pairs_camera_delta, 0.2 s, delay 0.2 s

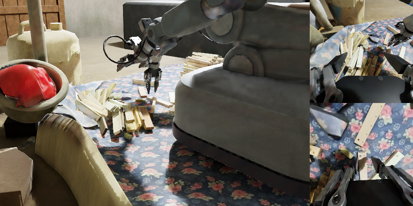R -15 -59 1557, -6 91 41, 77 -22 60, 41. L -109 -137 1263, -46 34 82, 81 -20 54, 101. Camera 515, 0 -94 -34

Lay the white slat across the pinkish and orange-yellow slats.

R: position x=+64 y=-29 z=+7 rotation rx=-5.4 ry=+24.3 rz=+7.0 grip=+1
